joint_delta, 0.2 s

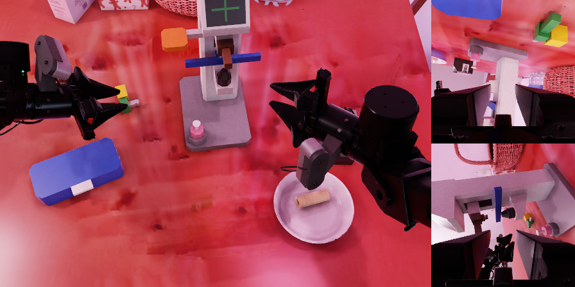R joints 17 89 39 36 -29 -90, 383 -91 178, 65 73 -21, -23 -7 -97, 36. L joints 1 103 63 -13 53 40, 412 179 117, 38 -79 -48, 87 48 -10, 36. Camera 0 0 711, 48 1 -88, 2 -100 0

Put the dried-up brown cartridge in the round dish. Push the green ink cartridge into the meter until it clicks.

R520543527594491502501 L519561569402476630499
